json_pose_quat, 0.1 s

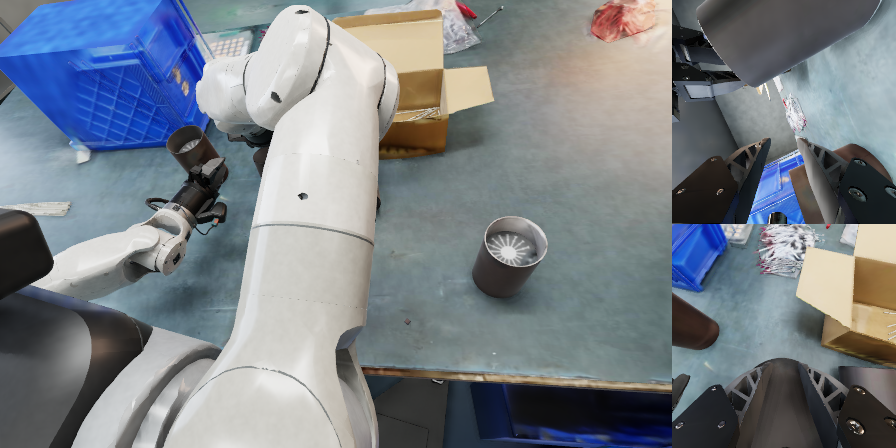R 546 92 162, 45 18 -88, 36 -93 0, 34. L 486 216 145, 98 -10 -19, -14 34 -93, 33. Camera 26 -281 730, 48 26 -84, 22 -96 -18
{"right": {"position": [0.546, 0.092, 0.162], "rotation": [0.046, -0.952, -0.179, -0.245], "gripper": 0.034}, "left": {"position": [0.486, 0.216, 0.145], "rotation": [0.499, -0.414, 0.650, -0.396], "gripper": 0.033}}

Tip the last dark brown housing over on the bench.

{"right": {"position": [0.567, 0.099, 0.151], "rotation": [0.039, -0.958, -0.177, -0.221]}, "left": {"position": [0.485, 0.217, 0.144], "gripper": 0.034}}
